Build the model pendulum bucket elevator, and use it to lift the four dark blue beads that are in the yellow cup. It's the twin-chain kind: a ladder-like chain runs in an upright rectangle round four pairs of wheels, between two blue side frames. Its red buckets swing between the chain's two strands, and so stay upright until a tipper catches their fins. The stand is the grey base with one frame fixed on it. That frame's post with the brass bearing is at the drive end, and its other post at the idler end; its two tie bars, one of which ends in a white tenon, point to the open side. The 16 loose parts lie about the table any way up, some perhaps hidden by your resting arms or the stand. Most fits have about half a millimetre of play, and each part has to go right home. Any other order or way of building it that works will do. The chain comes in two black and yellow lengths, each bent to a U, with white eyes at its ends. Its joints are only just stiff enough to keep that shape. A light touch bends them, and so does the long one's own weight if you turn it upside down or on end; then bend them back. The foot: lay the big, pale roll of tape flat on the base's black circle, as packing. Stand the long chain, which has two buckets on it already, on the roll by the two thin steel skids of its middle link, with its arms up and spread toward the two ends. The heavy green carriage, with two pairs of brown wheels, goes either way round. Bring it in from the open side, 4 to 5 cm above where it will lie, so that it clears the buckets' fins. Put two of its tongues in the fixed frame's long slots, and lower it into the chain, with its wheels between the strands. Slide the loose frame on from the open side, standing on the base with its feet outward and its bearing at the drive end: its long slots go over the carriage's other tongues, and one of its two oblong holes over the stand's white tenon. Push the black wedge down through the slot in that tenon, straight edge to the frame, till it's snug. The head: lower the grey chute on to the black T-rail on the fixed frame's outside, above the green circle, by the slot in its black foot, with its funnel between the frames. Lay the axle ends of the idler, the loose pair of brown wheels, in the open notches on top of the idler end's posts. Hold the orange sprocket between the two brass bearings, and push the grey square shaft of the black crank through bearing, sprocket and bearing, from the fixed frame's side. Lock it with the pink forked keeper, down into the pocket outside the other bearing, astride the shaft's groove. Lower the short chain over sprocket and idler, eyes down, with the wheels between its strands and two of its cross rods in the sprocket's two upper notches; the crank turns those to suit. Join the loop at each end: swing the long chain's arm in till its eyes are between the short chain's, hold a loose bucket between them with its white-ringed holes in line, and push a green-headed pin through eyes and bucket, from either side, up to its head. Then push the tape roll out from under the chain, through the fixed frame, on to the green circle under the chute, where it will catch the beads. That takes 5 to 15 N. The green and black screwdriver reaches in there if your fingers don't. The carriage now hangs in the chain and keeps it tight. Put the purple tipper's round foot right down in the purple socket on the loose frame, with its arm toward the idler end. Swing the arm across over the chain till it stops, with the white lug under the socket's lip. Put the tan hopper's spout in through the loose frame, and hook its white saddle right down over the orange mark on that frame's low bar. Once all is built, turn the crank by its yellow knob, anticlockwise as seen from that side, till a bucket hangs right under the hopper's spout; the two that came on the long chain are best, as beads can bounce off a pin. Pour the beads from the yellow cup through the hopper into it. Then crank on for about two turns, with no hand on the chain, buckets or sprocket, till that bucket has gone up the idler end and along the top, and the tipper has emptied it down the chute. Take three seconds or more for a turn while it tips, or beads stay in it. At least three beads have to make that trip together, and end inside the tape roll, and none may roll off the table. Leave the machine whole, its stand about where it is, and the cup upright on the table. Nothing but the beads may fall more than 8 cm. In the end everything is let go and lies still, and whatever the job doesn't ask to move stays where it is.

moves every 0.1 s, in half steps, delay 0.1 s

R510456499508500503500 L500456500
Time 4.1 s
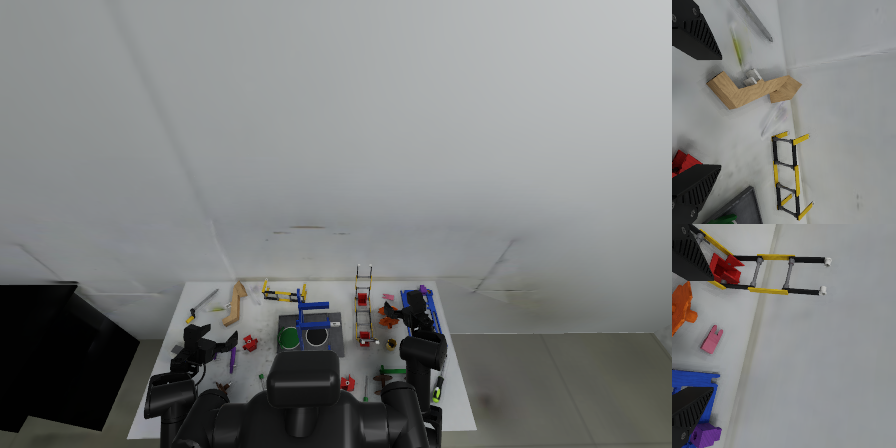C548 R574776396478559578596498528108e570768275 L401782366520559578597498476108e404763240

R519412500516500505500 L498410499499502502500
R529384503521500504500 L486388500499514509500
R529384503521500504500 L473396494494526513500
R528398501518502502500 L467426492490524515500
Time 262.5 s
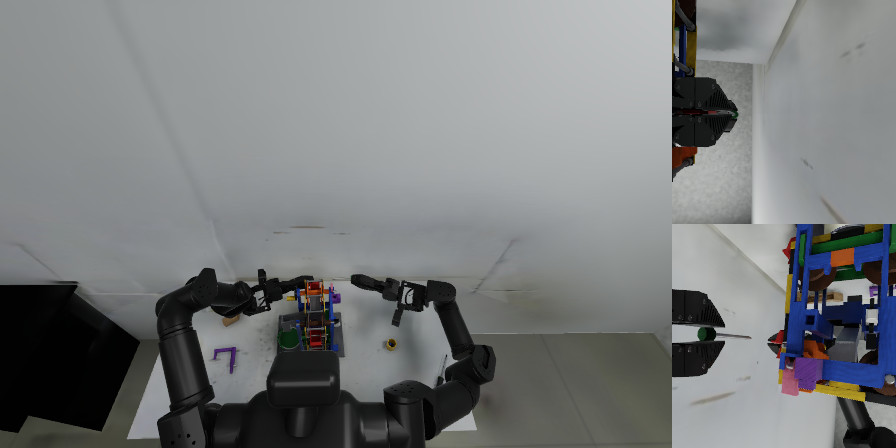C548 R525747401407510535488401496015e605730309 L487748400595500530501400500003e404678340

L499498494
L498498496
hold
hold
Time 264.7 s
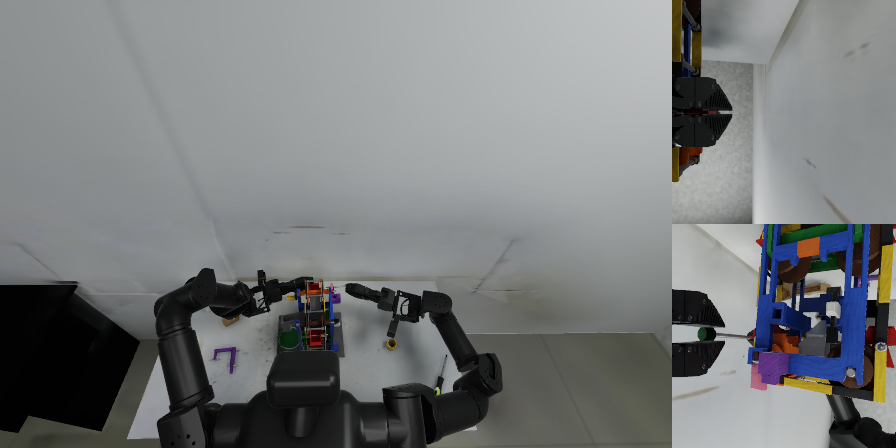C548 R519747391406505534493400496015e609731301 L487748399595500530501400500004e404677339

R500500493
hold
hold
hold
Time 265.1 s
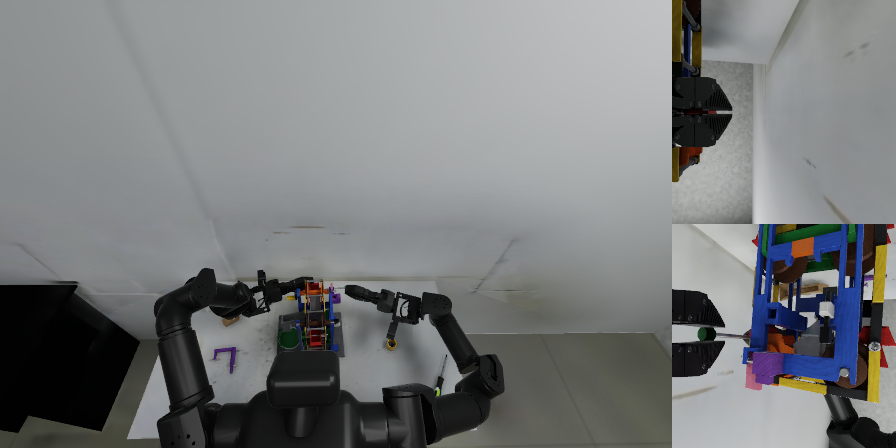C548 R519747389406505534493400496015e610730300 L487748399595500530501400500004e404677339

R502498501
R501496503
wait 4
R497500501
R496500499
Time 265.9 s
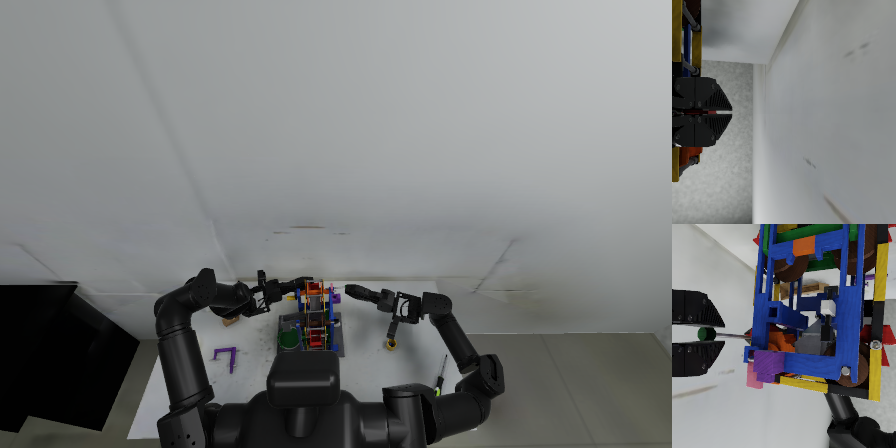C548 R519747390406505535493400496015e610730300 L487748399595500530501400500004e404677339

R494500498
R492502497
R492502497
R492502497
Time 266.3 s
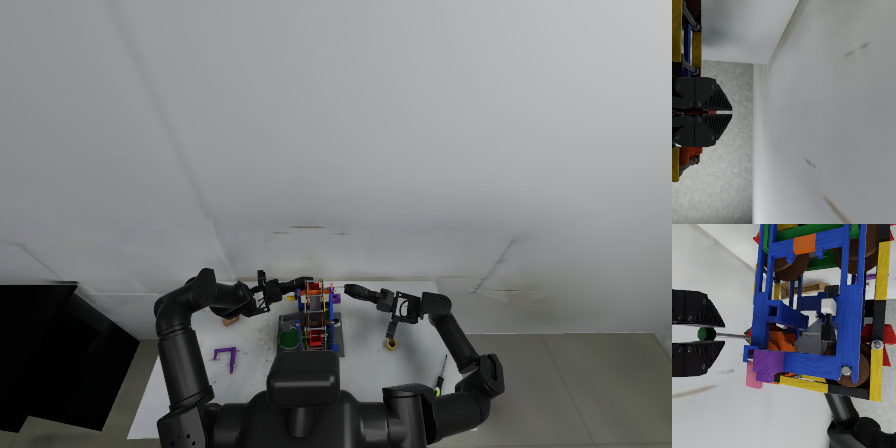C548 R518747390406505535493400495015e610730300 L487748399595500530501400500004e404677339

R492502497
R492504497
R492504497
R492504497
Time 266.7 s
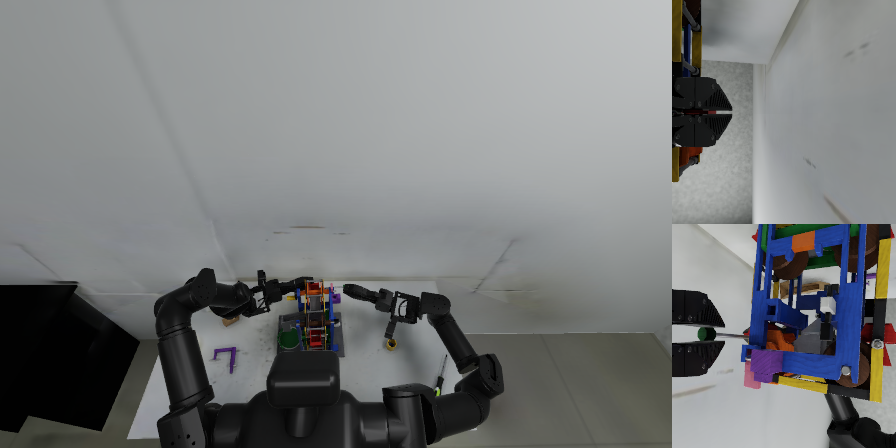C548 R517746390406505535493400495015e609731300 L487748399595500530501400500004e404677339

R491502499
R489502498
R489502498
R489502498
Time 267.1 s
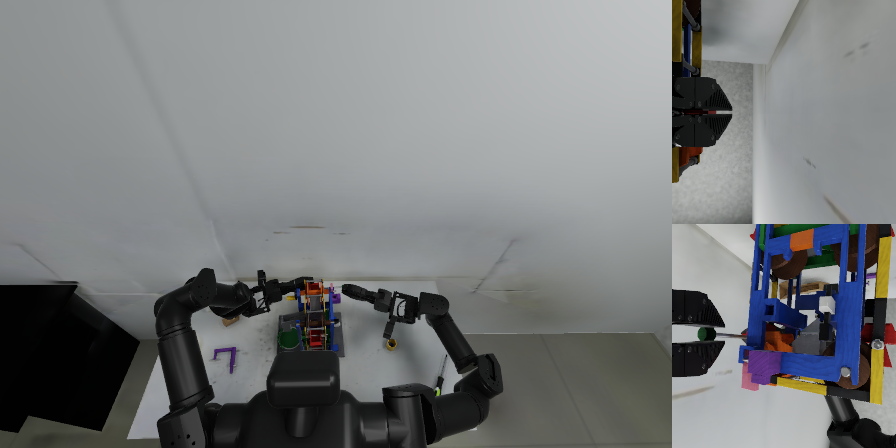C548 R516747390406505535493400495015e609731300 L487748399595500530501400500004e404677339

R489502498
R489502498
R491502496
R488502497
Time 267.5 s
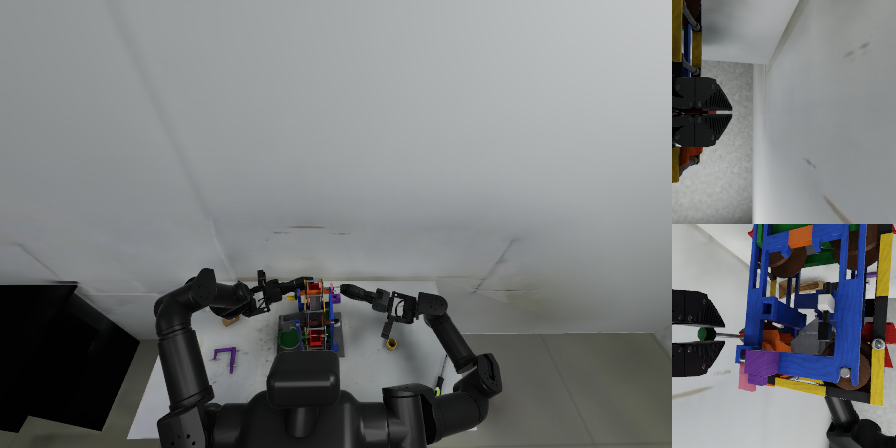C548 R514747390406505535493400495015e609732300 L487748399595500530501400500004e404677339

R488502497
R488502497
R489502498
R488502497
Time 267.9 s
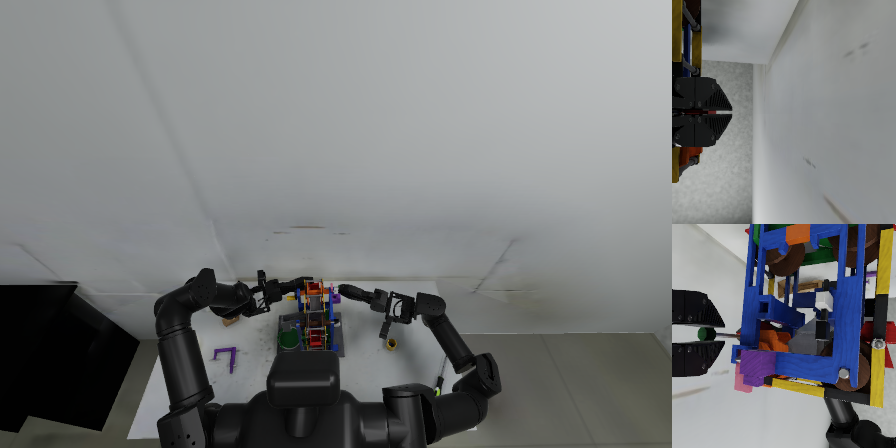C548 R512747390406505535493400495015e608732300 L487748399595500530501400500004e404677339

R488502497
R488502497
R491502499
R496502499
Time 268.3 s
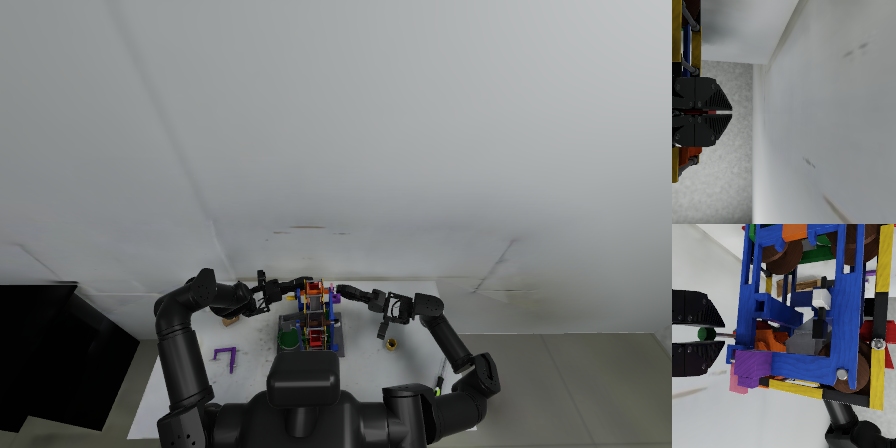C548 R510747389406505535493400495015e608733300 L487748399595500530501400500004e404677339

hold
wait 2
R498502499500500500514
R498502499500500500511
R500502500500500500509
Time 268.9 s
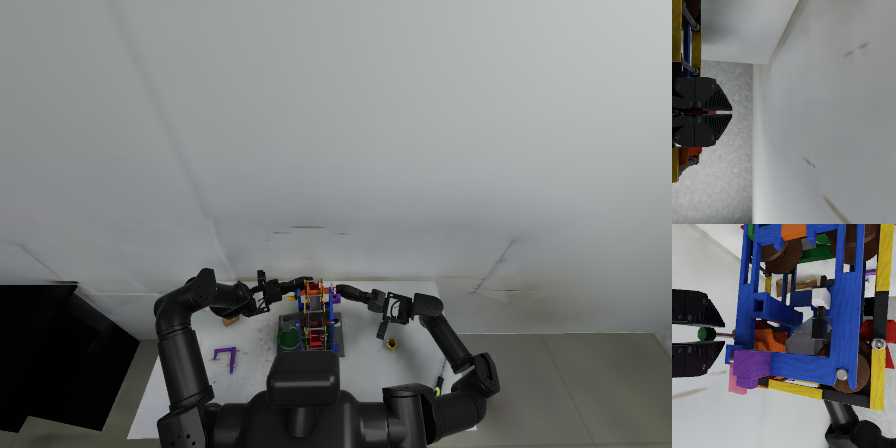C548 R510747389406505535493400495019e608733300 L487748399595500530501400500004e404677339

hold
hold
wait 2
R502502504501490503500
R504504508499480504500
